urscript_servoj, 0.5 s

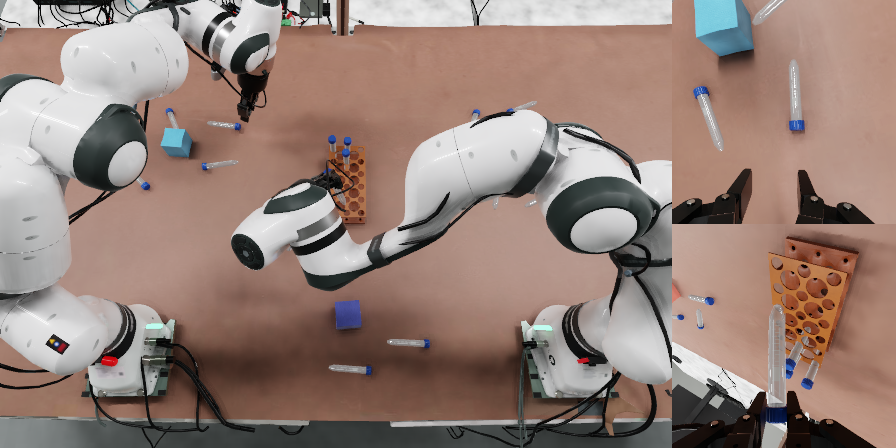R joints 43 43 45 -90 -75 85 -85, 336 45 207, 69 -34 -63, 0 88 -48, 20. L joints -33 37 5 -90 10 114 -110, 584 272 111, -9 29 -95, 96 -23 -17, 41. Camera -91 18 1045, 35 1 -94, 0 -100 -1
servoj([0.7531, 0.7572, 0.7890, -1.5645, -1.3095, 1.4901, -1.4863]) # right
rq_move(197) # right
servoj([-0.5780, 0.6530, 0.0853, -1.5691, 0.1778, 1.9875, -1.9142]) # left
rq_move(137) # left

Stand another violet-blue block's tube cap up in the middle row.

servoj([0.7099, 0.6631, 0.7189, -1.7287, -1.4627, 1.5465, -1.1947]) # right
rq_move(254) # right
servoj([-0.6944, 0.7692, 0.1849, -1.5193, 0.3624, 1.9864, -2.0872]) # left
rq_move(136) # left
